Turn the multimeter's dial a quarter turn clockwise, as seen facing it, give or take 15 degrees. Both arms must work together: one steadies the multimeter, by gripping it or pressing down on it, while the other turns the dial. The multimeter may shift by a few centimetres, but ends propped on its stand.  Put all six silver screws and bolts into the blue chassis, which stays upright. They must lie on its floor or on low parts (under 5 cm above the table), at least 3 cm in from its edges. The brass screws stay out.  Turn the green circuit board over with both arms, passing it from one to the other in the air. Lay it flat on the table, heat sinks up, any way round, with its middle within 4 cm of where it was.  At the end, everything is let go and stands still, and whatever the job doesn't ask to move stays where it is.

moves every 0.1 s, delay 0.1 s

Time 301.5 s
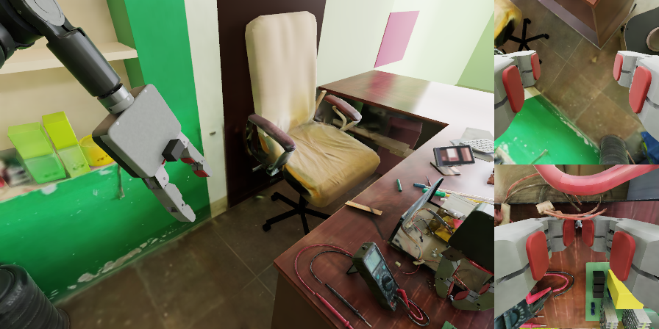C535 R626648320499600501558502418019e650579276 L469597356533593518476527407106e424516280 E500536

hold
hold
hold
hold
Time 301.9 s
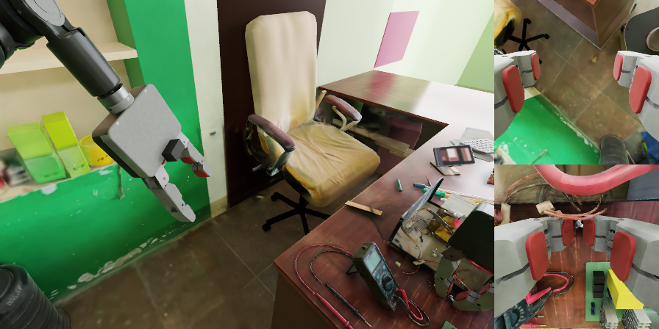C535 R626648320499600501558502418021e650579276 L469597356533593518476527407106e424516280 E500536

hold
hold
hold
hold
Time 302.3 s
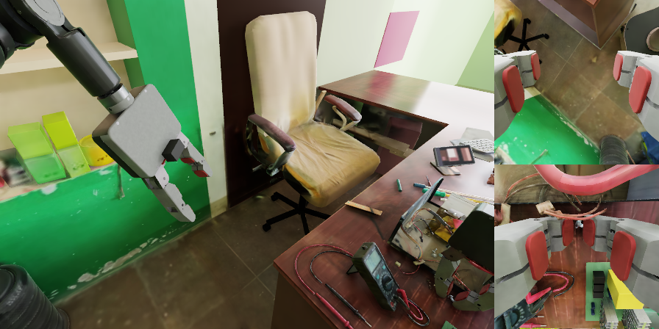C535 R626648320499600501558502418022e650579276 L469597356533593518476527407106e424516280 E500536

hold
hold
hold
hold
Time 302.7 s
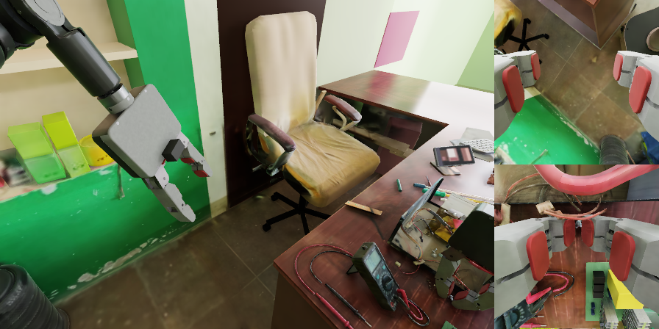C535 R626648320499600501558502418020e650579276 L469597356533593518476527407106e424516280 E500536

hold
hold
hold
hold
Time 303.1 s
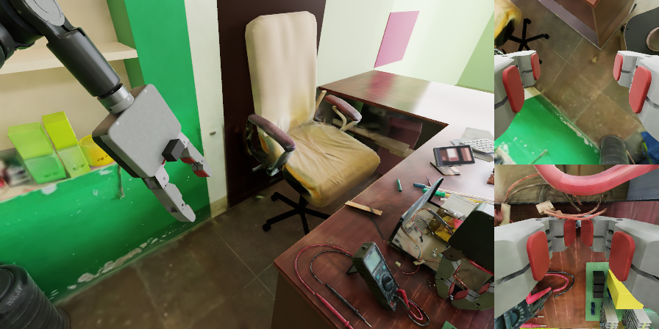C535 R626648321499600501558502418018e650579276 L469597356533593518476527407106e424516280 E500536

hold
hold
hold
hold
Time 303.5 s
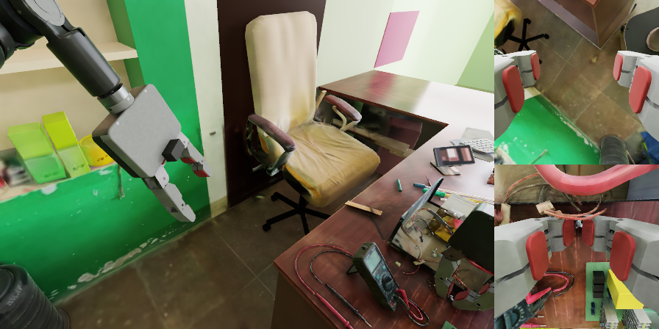C535 R626648321499600501558502418019e650579276 L469597356533593518476527407106e424516280 E500536

hold
hold
hold
hold
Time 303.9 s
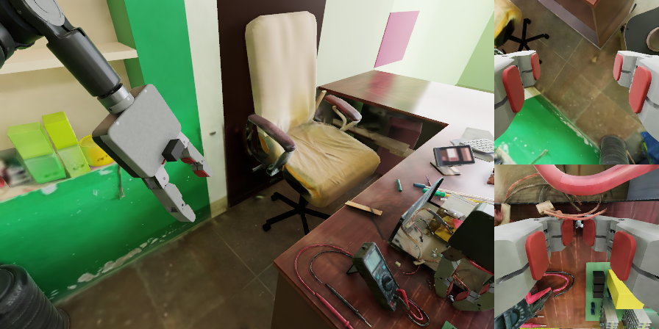C535 R626648321499600501558502418022e650579276 L469597356533593518476527407106e424516280 E500536

hold
hold
hold
hold
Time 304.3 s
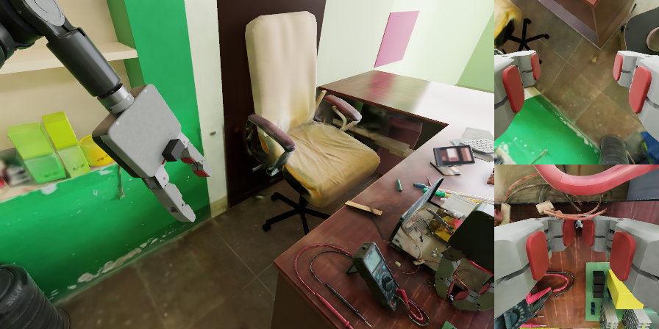C535 R626648321499600501558502418021e650579276 L469597356533593518476527407106e424516280 E500536

hold
hold
hold
hold
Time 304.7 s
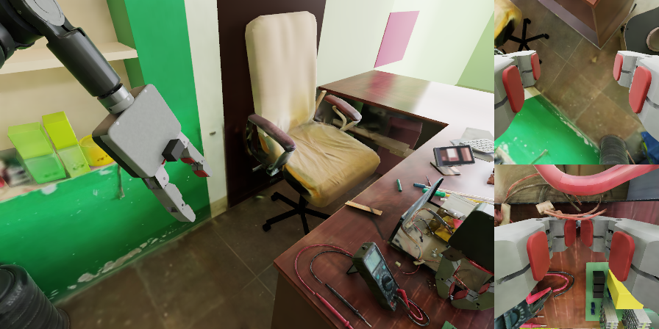C535 R626648321499600501558502418019e650579276 L469597356533593518476527407106e424516280 E500536

hold
hold
hold
hold
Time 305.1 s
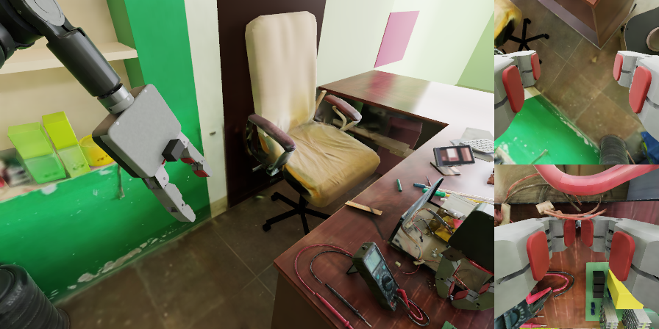C535 R626648321499600501558502418018e650579276 L469597356533593518476527407106e424516280 E500536

hold
hold
hold
R500498500500500500506
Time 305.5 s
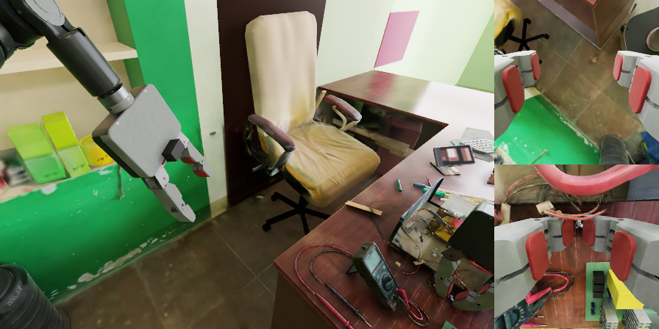C535 R626648321499600501558502418020e650579276 L469597356533593518476527407106e424516280 E500536

R500497500499500500507
R501499499
R501500498
R501500498500500500505
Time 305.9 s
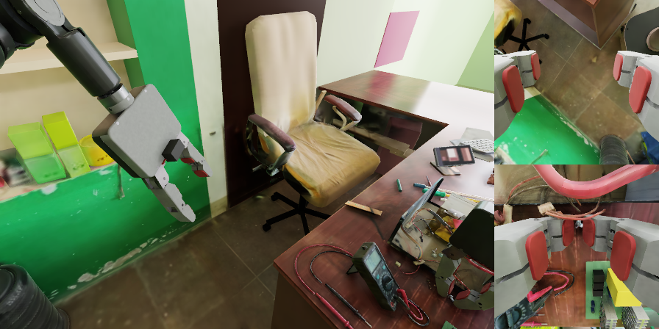C535 R626647320499600501558501418023e650578276 L469597356533593518476527407106e424516280 E500536

hold
hold
hold
hold
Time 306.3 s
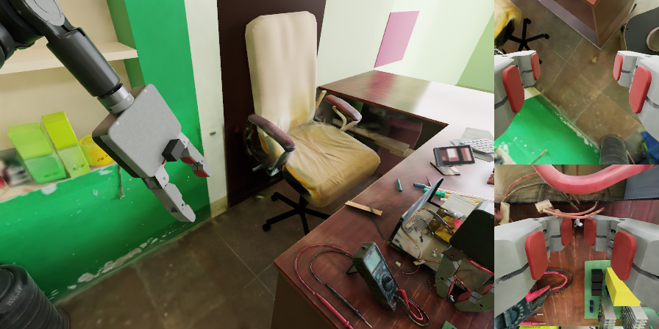C535 R626648320499600500558501419023e650578276 L469597356533593518476527407106e424516280 E500536

R501500500500500500505
hold
hold
hold
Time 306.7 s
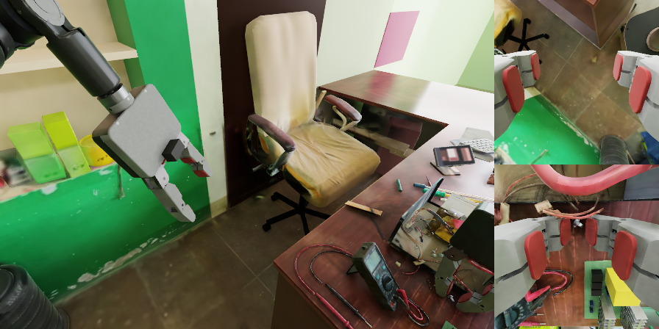C535 R626648320499600501558501418025e650578276 L469597356533593518476527407106e424516280 E500536

hold
R500501500500500499505
hold
hold
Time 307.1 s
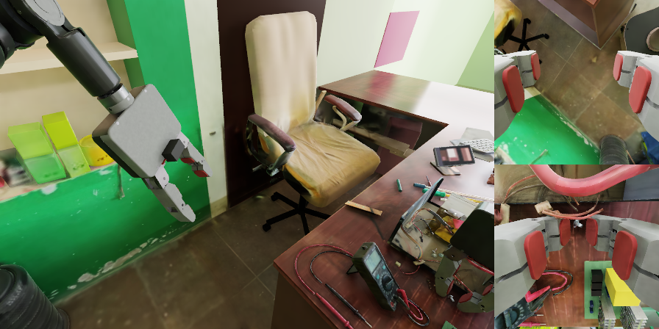C535 R626647320499600501558501418028e650578276 L469597356533593518476527407106e424516280 E500536

hold
hold
hold
hold
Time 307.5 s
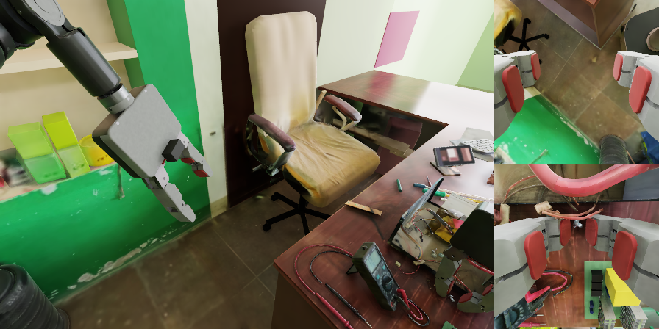C535 R626647320499600501558501418028e650578276 L469597356533593518476527407106e424516280 E500536

hold
hold
hold
hold
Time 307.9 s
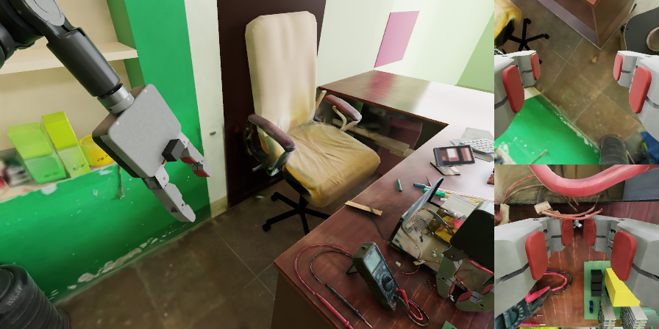C535 R626647320500600501558501418025e650578276 L469597356533593518476527407106e424516280 E500536

hold
hold
hold
hold
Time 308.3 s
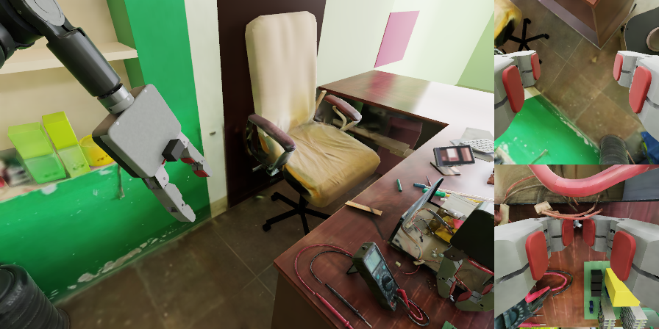C535 R626648320500600501558501418022e650578276 L469597356533593518476527407106e424516280 E500536

hold
hold
hold
hold
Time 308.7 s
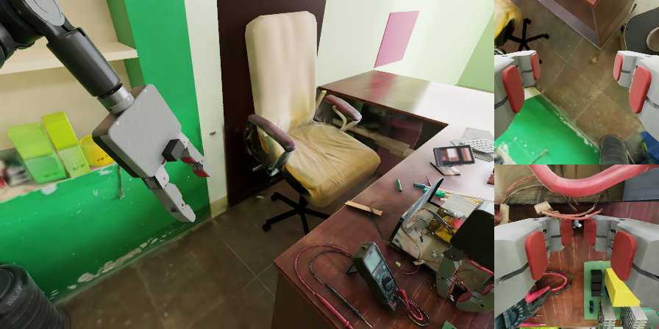C535 R626647320500600501558501418023e650578276 L469597356533593518476527407106e424516280 E500536

R500500500500500500505
hold
hold
hold
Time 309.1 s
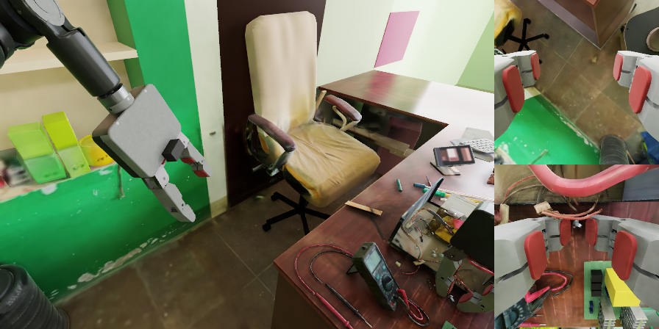C535 R626647320500600501558501418025e650578276 L469597356533593518476527407106e424516280 E500536

hold
R500500500500500500505
hold
hold
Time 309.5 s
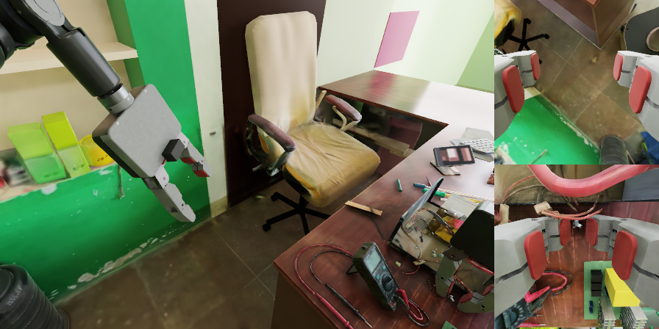C535 R626647320500600501558501418027e650578276 L469597356533593518476527407106e424516280 E500536

hold
hold
hold
hold
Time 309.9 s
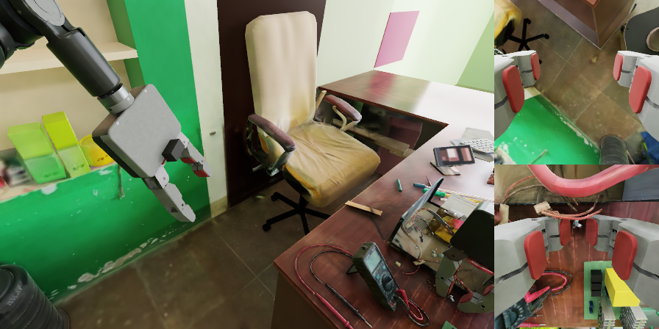C535 R626647320500600501558501418028e650578276 L469597356533593518476527407106e424516280 E500536

hold
hold
hold
hold
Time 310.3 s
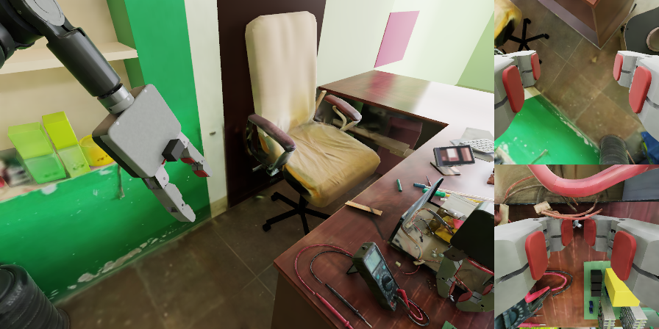C535 R626647320500600501558501418026e650578276 L469597356533593518476527407106e424516280 E500536

hold
hold
hold
R500500500500500501505
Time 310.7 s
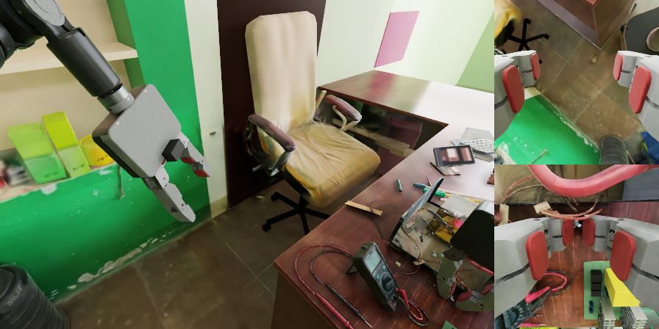C535 R626647320500600501558501418023e650578276 L469597356533593518476527407106e424516280 E500536

hold
hold
hold
hold
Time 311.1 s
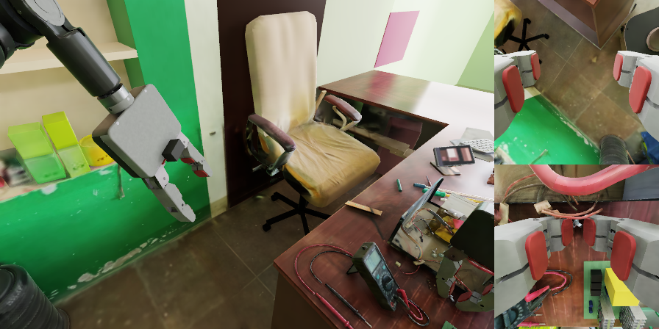C535 R626647320499600501558501419022e650578276 L469597356533593518476527407106e424516280 E500536

R500501500500500500505
R500502500
R499502499
hold
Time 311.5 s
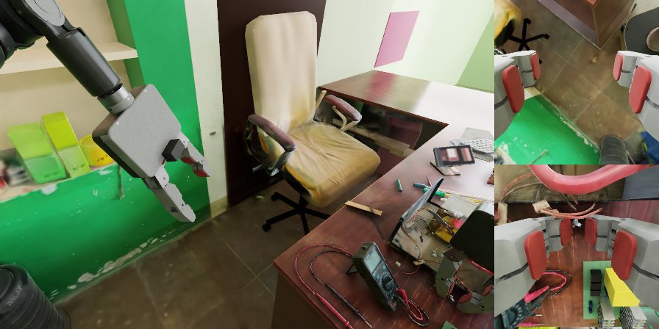C535 R626648319499600500558500419024e650578276 L469597356533593518476527407106e424516280 E500536

R500501500
R500502500
hold
hold
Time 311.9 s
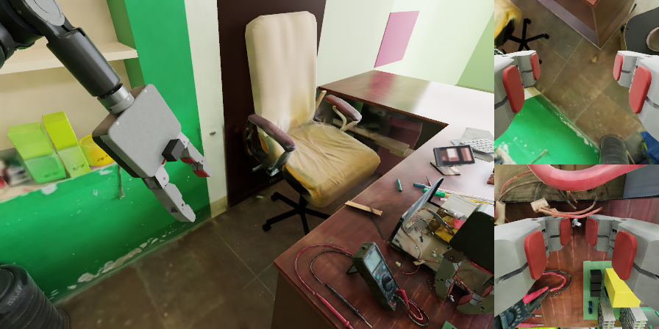C535 R626648319499600500558500419026e650579276 L469597356533593518476527407106e424516280 E500536

R500501500
R500502500500500500505
R500502500
hold
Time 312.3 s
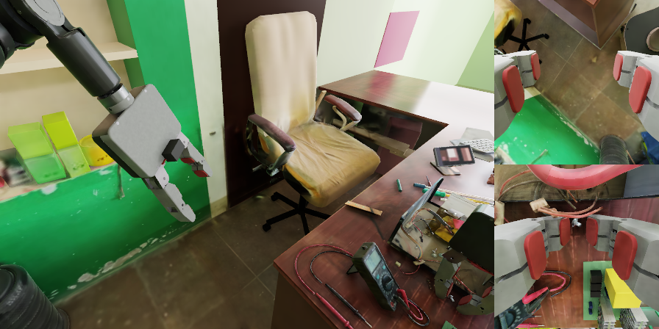C535 R626649319499600500558500419028e650579276 L469597356533593518476527407106e424516280 E500536

R500502500
R500502500
R500502500500500500505
hold
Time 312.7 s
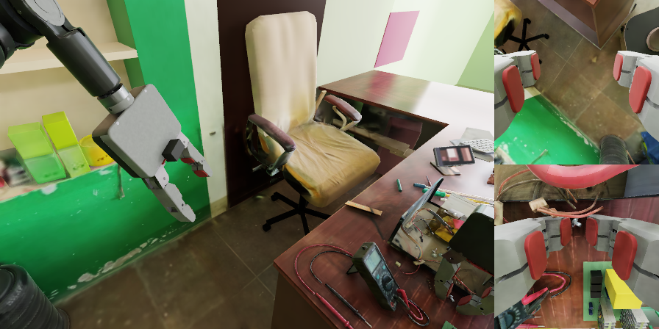C535 R626649319499600500558500418027e650579276 L469597356533593518476527407106e424516280 E500536

hold
R500502500
R500502500
hold
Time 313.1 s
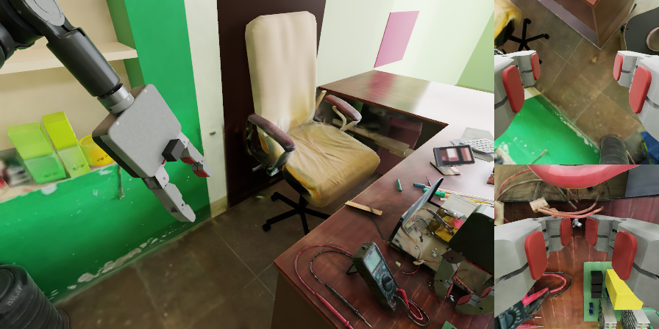C535 R626649319499600501558501418025e650579276 L469597356533593518476527407106e424516280 E500536

R500500500
hold
hold
hold
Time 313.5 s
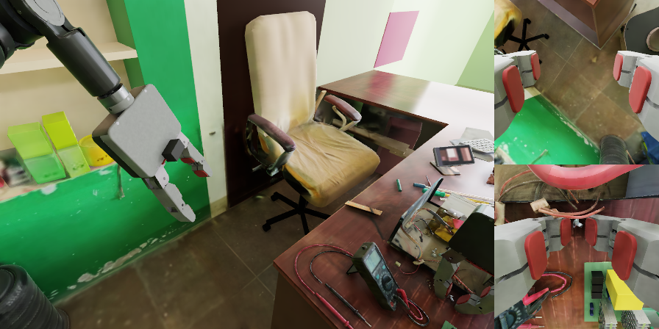C535 R626649320499600501558501418026e650580275 L469597356533593518476527407106e424516280 E500536

R500501500500500500495
R500501500500500500495
R500501500500500500490
R500502500500500500491
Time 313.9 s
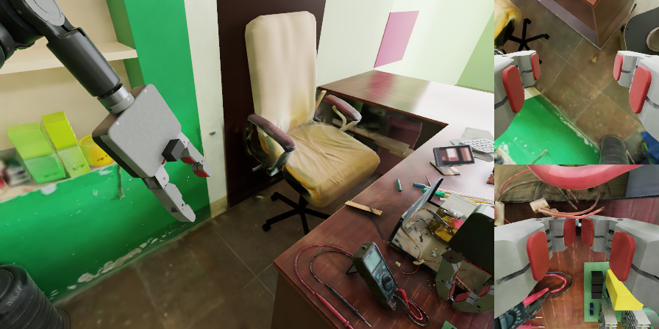C535 R626649320499600501558501418015e650580275 L469597356533593518476527407106e424516280 E500536

R500504500500500500505
R500504500
R500502500500500500505
R500502500
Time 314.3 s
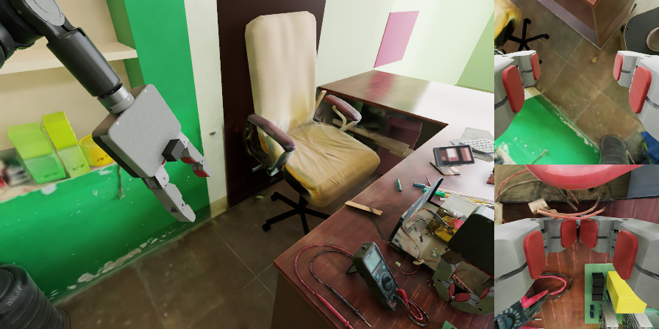C535 R626650320499600501558501418008e650580275 L469597356533593518476527407106e424516280 E500536

R500497500
R500492499
R499481499
R498471499
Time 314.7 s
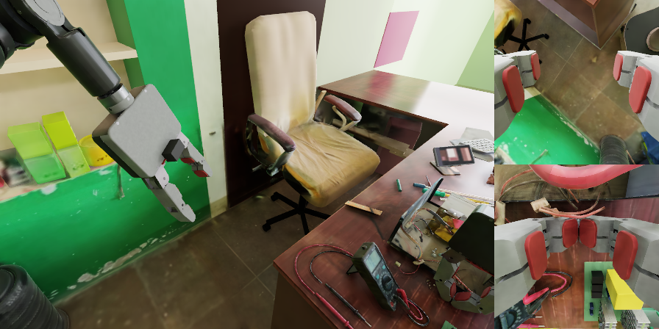C535 R626648319499600501558501418008e650578276 L469597356533593518476527407106e424516280 E500536

R498468501
R499468502
R497481505502507499500
R495495508504515499500
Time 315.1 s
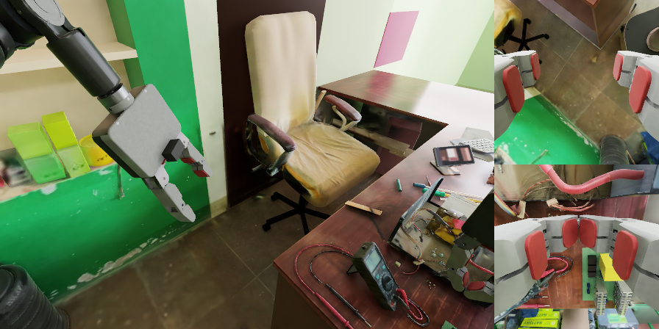C535 R625635319499600501555501417008e649571280 L469597356533593518476527407106e424516280 E500536

R495499507504516499500
R495499507504516498500
R494499507504516498500
R494500507504516499500
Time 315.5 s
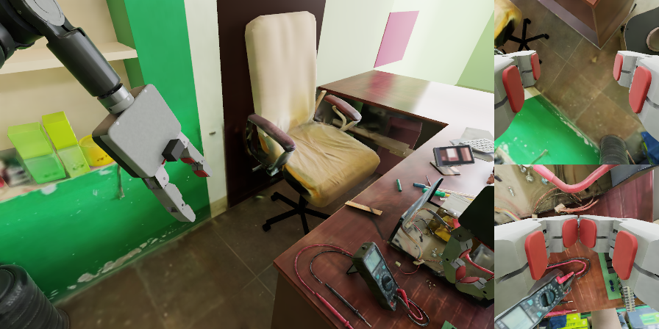C535 R623634322503600506533505406008e647572281 L469597356533593518476527407106e424516280 E500536

R494500507504516499500
R494499507503516499500
R494499507503516499500
R495499507504516499500
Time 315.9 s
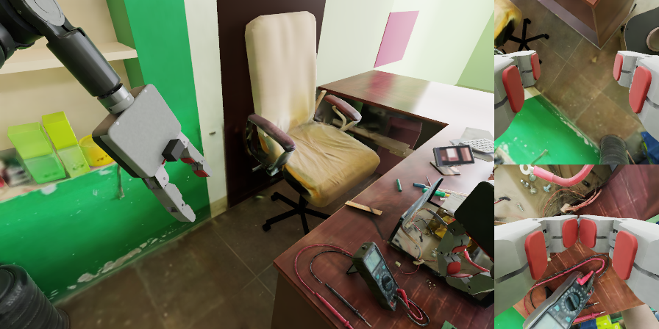C535 R621634325506599510508510401008e644572284 L469597356533593518476527407106e424516280 E500536

R497499504502508499500
R496500503502507499500
R495499505503512499500
R496500504502510499500
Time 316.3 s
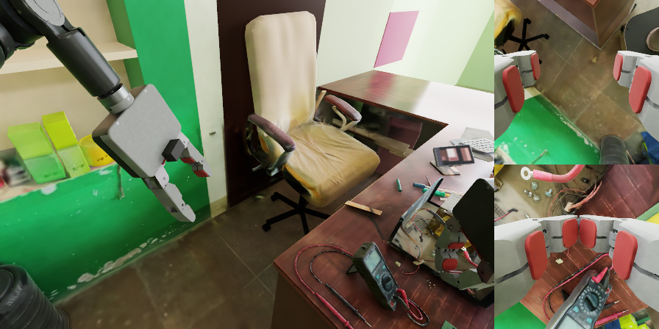C535 R619633327510599513490514401008e641573286 L469597356533593518476527407106e424516280 E500536

R497500505502509499500
R497500504502509500500
R496500504502509500500
R497500503502507499500
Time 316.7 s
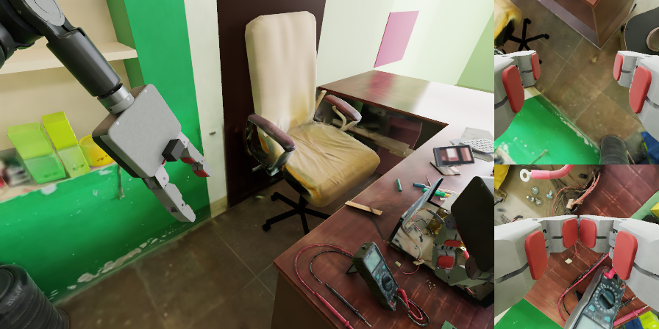C535 R618633329513598514476517404008e638573288 L469597356533593518476527407106e424516280 E500536

R497500503502505499500
R498501503501506500500
R498502502501506500500
R498502502501505499500
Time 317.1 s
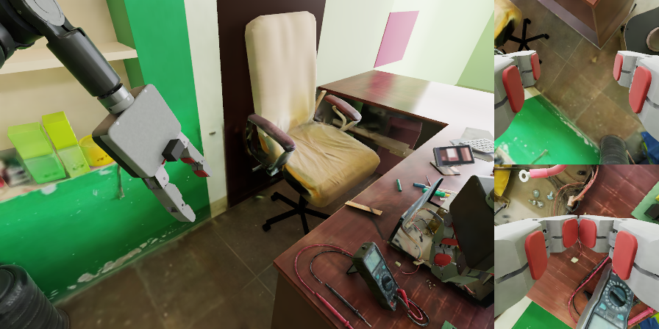C535 R617633330515598515467520408008e636573290 L469597356533593518476527407106e424516280 E500536

R498501502501504500500
R498501502501504500500e501496500
R499501502501503500500e502496500
R498498504502509499500
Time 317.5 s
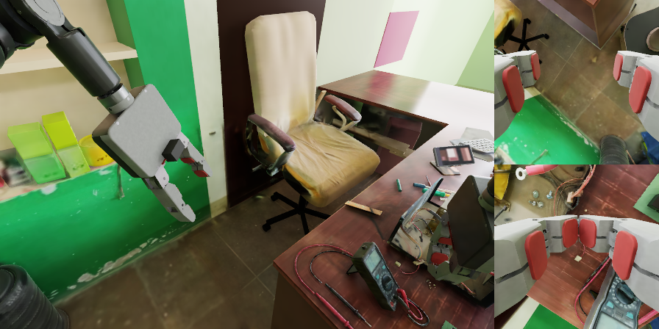C535 R616633331517597516462521410008e635573291 L469597356533593518476527407106e424516280 E500536

R495495506503515498500
R496497504502508499500
R498500501
hold
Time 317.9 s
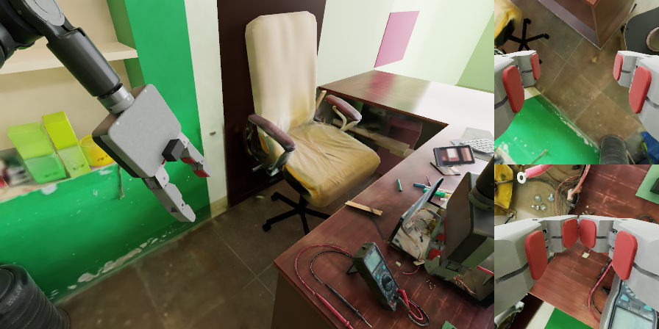C535 R615632332520597516450524417008e632572293 L469597356533593518476527407106e424516280 E500536

hold
R504501505
R508502509
R509503509
R510503509
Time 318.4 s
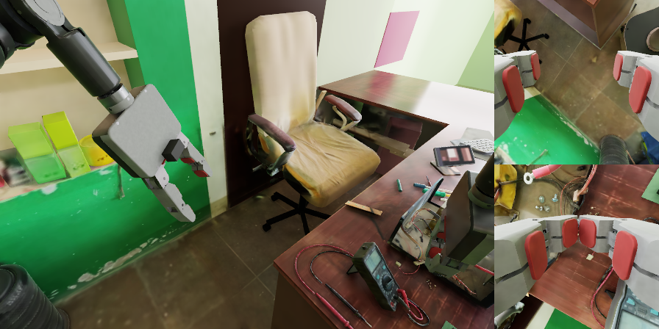C535 R617633335521597516451524416008e633572292 L469597356533593518476527407106e424516280 E500536

R510503510
R510503510
R509503509
R509502509
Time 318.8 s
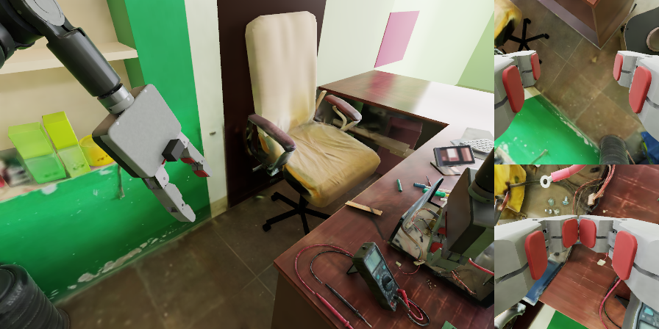C535 R621634339521597516451524416008e635571291 L469597356533593518476527407106e424516280 E500536

R508503510
R507504510
R507504510
R508504511
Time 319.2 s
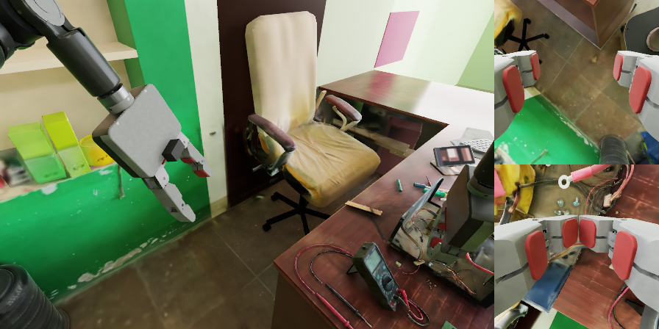C535 R624635343520597516450524417008e635570291 L469597356533593518476527407106e424516280 E500536

R508504511
R507504510
R507504511
R506504509
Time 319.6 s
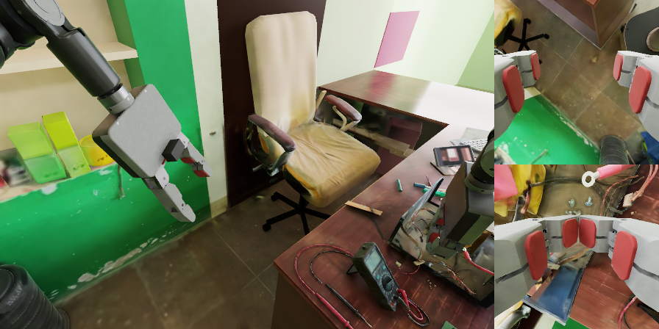C535 R627637348520597516450524417008e636569291 L469597356533593518476527407106e424516280 E500536

R505507507
R504511506
R504512505
R504513505
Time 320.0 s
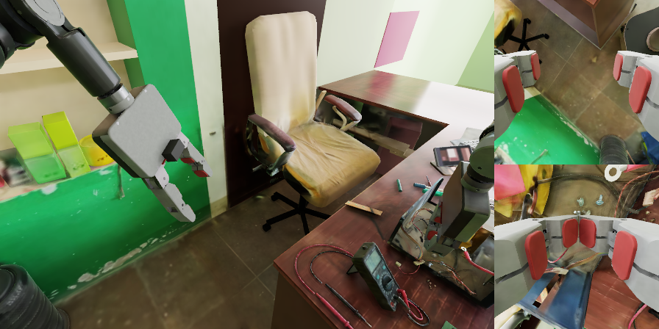C535 R629640352520597516450524417008e636570291 L469597356533593518476527407106e424516280 E500536

R503508503
R501504500500500500513
R500504500500500500513
R500502500500500500508
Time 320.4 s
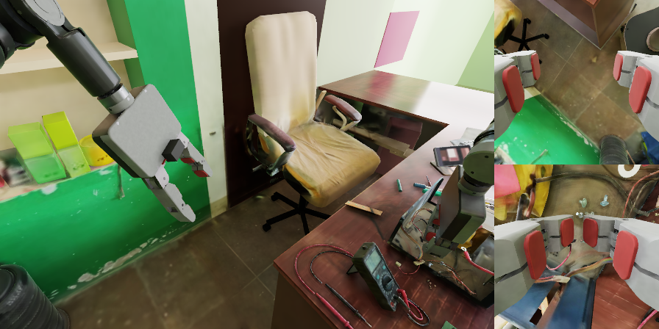C535 R630643353520597516450524417018e636571291 L469597356533593518476527407106e424516280 E500536

R500499500500500500508
R500496500
R500494500
R493484493
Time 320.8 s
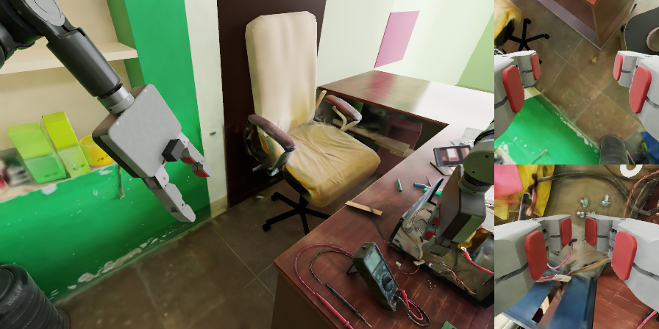C535 R631642353520597516450525417025e636570291 L469597356533593518476527407106e424516280 E500536

R488475486
R488483488
R490494491e494507502
R491497491e494508502
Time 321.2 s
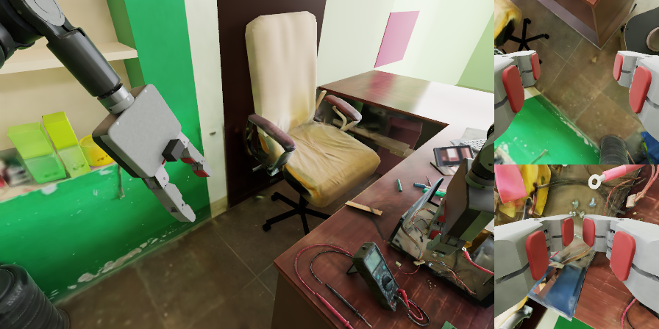C535 R627635348521596516450525417023e635568292 L469597356533593518476527407106e424516280 E500536

R489498491
R492498493
R493498493
R491497491
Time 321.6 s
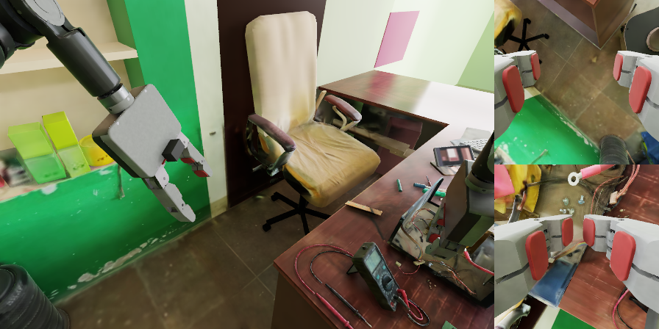C535 R624633344521596516450525417021e633570292 L469597356533593518476527407106e424516280 E500536

R490497490
R491497490
R493498493
R490487488500500500540
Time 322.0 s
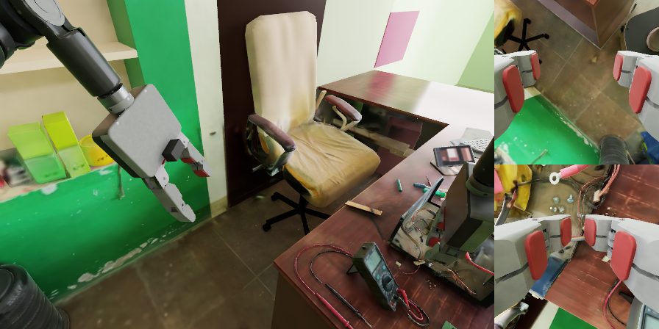C535 R620632340521596516450525417023e631570293 L469597356533593518476527407106e424516280 E500536

R486476481500500500540
R484472481501500501540
R484472481501499501540
R490485490500499500524
